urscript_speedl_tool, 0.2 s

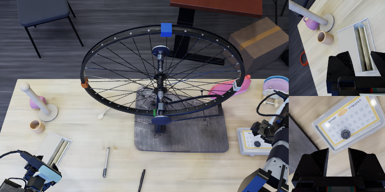R 477 981 332, 7 98 21, 82 6 -58, 45. L -422 972 231, 0 56 83, 68 61 -41, 54. Camera 1117, -2 88 48, 100 3 0

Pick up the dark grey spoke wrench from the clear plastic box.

speedl(in_tool([0.031, 0.014, 0.039, -0.05, -0.23, -0.01]), a=5) # right
rq_move(133) # right
speedl(in_tool([0.000, 0.000, 0.000, 0.00, 0.00, 0.00]), a=5) # left
rq_move(110) # left
